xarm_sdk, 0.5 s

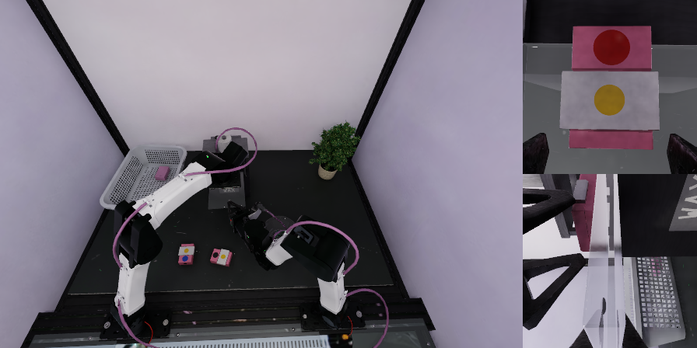R 341 25 150, 86 51 0, 0 0 -100, 8. L 423 44 187, 53 6 -84, 8 -100 -2, 66. Camera -113 -54 847, 65 -4 -76, -4 -100 2
right.set_servo_cartesian([341.1, 24.5, 149.5, -89.9, 0.0, -59.5])
right.set_gripper_position(73)
left.set_servo_cartesian([422.6, 44.5, 187.4, -178.9, -32.5, 4.1])
left.set_gripper_position(615)

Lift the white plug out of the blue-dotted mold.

right.set_servo_cartesian([347.8, 22.2, 146.6, -90.2, -0.3, -60.1])
right.set_gripper_position(29)
left.set_servo_cartesian([356.5, 81.6, 214.4, -177.2, -24.3, 1.9])
left.set_gripper_position(617)
